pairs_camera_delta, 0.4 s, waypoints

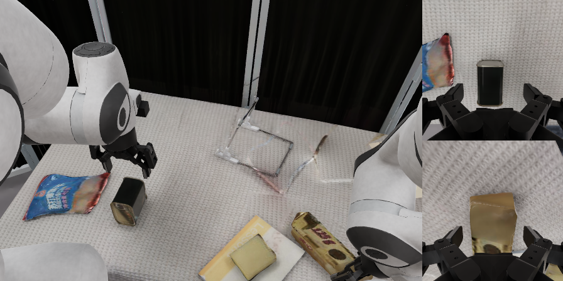R 302 278 814, -19 45 87, -80 45 -40, 85. L -194 71 863, 1 69 72, 98 14 -15, 85. Camera 819, 0 -69 -72

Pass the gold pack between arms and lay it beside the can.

R: position x=-1 y=+4 z=+8 rotation rx=-0.3 ry=-0.6 rz=+0.9 grip=-45 | L: position x=+0 y=-1 z=+0 rotation rx=+0.0 ry=-0.1 rz=+0.0 grip=+1
